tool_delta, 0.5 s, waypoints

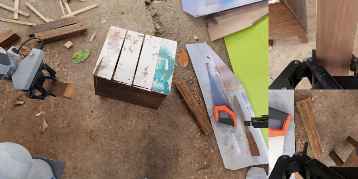R 686 754 128, -45 88 12, -87 -41 -27, 85. L -186 751 236, 64 76 -9, -28 11 -95, 55. Camera 732, 17 93 32, 98 -18 0

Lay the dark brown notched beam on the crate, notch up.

R438653478467484497499 L699446493493550444460
